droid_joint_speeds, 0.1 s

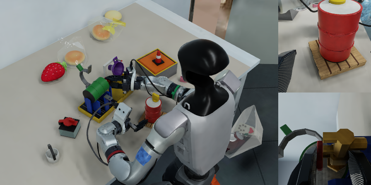R joints -44 5 -2 32 88 30 0, 425 59 102, 75 66 1, 0 1 -100, 30. L joints -10 51 -13 -6 -38 -2 -67, 219 80 84, 4 -98 -21, -100 -5 1, 81. Camera -424 649 1089, 52 -47 -72, -67 -74 0

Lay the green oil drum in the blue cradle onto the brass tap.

[0.00, 0.00, 0.00, 0.00, -0.01, 0.00, 0.00, 0.78, -0.56, -0.20, -0.26, 0.48, 0.07, -0.07, -0.51, 0.00]
